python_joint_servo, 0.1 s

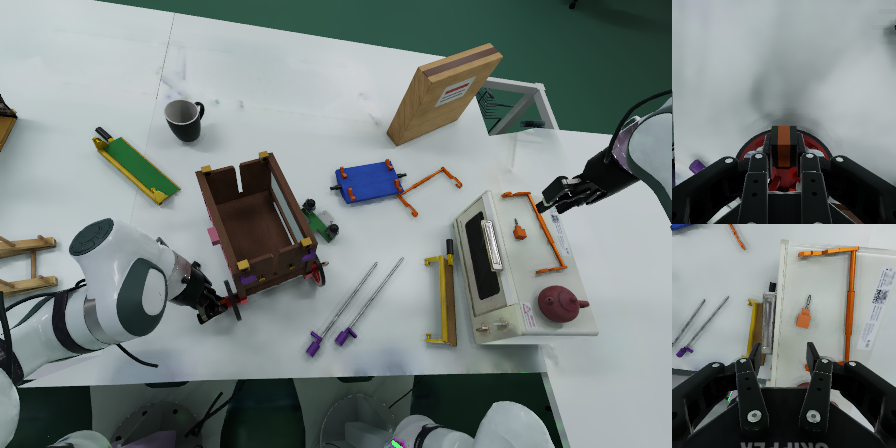R joints -127 18 116 -100 -13 89 -13, 474 -558 336, -4 7 -100, 8 -99 -8, 51. L joints -10 -15 -26 -155 -52 138 -107, 322 121 55, -9 -43 -90, 88 39 -27, 23. Camera 150 11 868, 43 -18 -89, -2 -98 19
right.servo_j([-2.224, 0.314, 2.019, -1.746, -0.219, 1.545, -0.231])
right.gripper.move(0.051)
left.servo_j([-0.166, -0.263, -0.448, -2.711, -0.908, 2.411, -1.870])
left.gripper.move(0.023)

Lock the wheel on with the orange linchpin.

right.servo_j([-2.327, 0.417, 2.108, -1.888, -0.313, 1.672, -0.088])
right.gripper.move(0.052)
left.gripper.move(0.000)
